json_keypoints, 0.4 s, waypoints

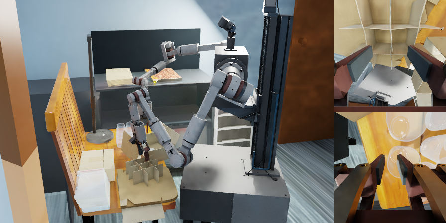R 499 -129 62, 2 1 -100, 97 25 2, 23. L 402 337 126, -14 -10 -98, 61 -80 -1, 62. Camera 80 1769 897, 13 -93 -34, -99 -14 0
{"right": {"points": [496.4, -129.7, 181.8, 478.1, -134.4, 61.3, 519.8, -123.7, 62.3]}, "left": {"points": [419.6, 349.1, 243.7, 427.1, 304.4, 125.3, 377.5, 369.4, 125.9]}}

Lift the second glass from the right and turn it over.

{"right": {"points": [495.9, -129.5, 194.4, 476.9, -134.6, 73.9, 519.9, -123.5, 74.9]}, "left": {"points": [419.3, 349.4, 241.8, 426.4, 304.9, 123.3, 377.0, 370.1, 124.1]}}
